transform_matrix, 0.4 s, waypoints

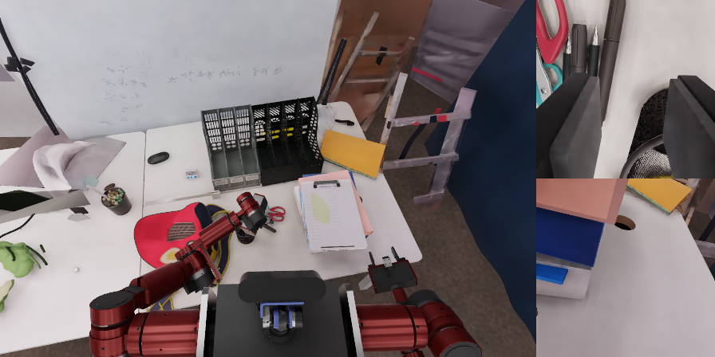R 291 -438 161, 94 0 -35, 11 -95 30, 78. L 453 45 128, 11 -18 -98, -91 37 -17, 25. Camera -82 33 1311, 54 -2 -84, -3 -100 1
right matrix: 0.334 0.115 0.936 0.291 0.319 -0.948 0.002 -0.438 0.887 0.298 -0.353 0.161; gripper: 0.078
left matrix: -0.391 -0.914 0.110 0.453 -0.912 0.369 -0.181 0.045 0.125 -0.171 -0.977 0.128; gripper: 0.025

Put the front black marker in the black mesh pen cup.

left matrix: -0.547 -0.815 0.190 0.453 -0.831 0.503 -0.238 -0.012 0.098 -0.288 -0.953 0.064
